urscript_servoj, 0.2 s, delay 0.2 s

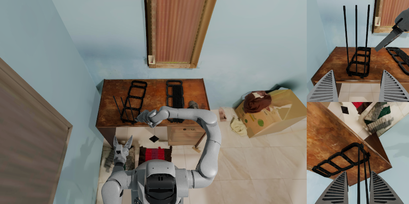R joints 40 -25 -95 -108 -55 36 50, 515 155 276, 43 41 -80, -70 71 -1, 60. L joints 127 -4 -8 -163 -5 17 -5, 340 265 273, 93 1 -37, 1 -100 1, 119. Camera -97 30 1513, 52 0 -85, -1 -100 -1
servoj([0.6908, -0.4433, -1.6578, -1.8872, -0.9525, 0.6234, 0.8689]) # right
rq_move(128) # right
servoj([2.2170, -0.0638, -0.1372, -2.8389, -0.0903, 0.3021, -0.0892]) # left
rq_move(3) # left

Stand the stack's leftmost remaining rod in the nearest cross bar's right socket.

halt
